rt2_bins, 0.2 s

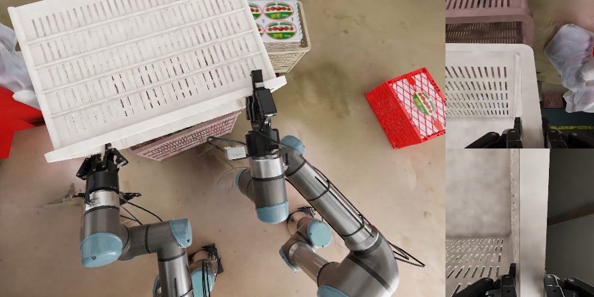R 549 -74 809, 93 -18 32, -32 -1 95, 29. L 596 368 603, 92 2 -40, -2 100 1, 27. Camera 354 81 1186, 19 -9 -98, -35 -94 2

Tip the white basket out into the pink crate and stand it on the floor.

0 124 128 132 128 137 127 255 118 127 130 128 137 127 254
